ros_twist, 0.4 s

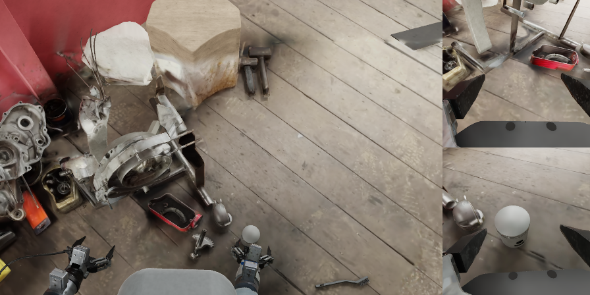R 339 -186 104, 75 -19 -63, -23 -97 2, 101. L 304 325 229, 80 -23 -56, -26 -96 1, 101. Camera 29 -44 1500, 44 -1 -90, 2 -100 2

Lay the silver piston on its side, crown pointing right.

right_twist: {linear: {x: 0.019, y: 0.043, z: -0.029}, angular: {x: 0.00, y: -0.10, z: -0.16}}
right_gripper: {position: 0.101}
left_twist: {linear: {x: 0.000, y: 0.000, z: 0.000}, angular: {x: 0.00, y: 0.00, z: 0.00}}
left_gripper: {position: 0.101}
